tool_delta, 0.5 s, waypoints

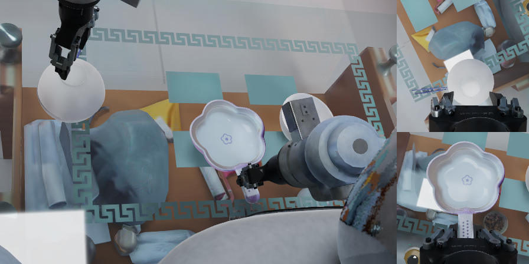R 316 807 350, -8 97 23, 95 0 31, 28. L -14 727 495, 2 100 2, -30 2 -95, 67. Camera 878, 24 85 46, 96 -27 0

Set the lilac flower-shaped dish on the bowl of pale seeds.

R515556467498502508472 L499500482501500500501
